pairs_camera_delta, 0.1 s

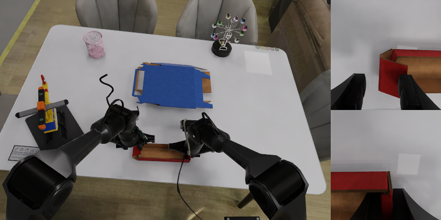R 87 167 835, -8 51 86, 100 6 6, 9. L -115 129 785, 1 49 87, 100 0 -2, 34. Camera 814, 9 -51 -86

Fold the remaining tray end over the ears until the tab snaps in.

R: position x=+0 y=+0 z=+0 rotation rx=+0.0 ry=+0.0 rz=+0.0 grip=-6 | L: position x=+2 y=+4 z=+5 rotation rx=-0.5 ry=-1.3 rz=+0.7 grip=+2
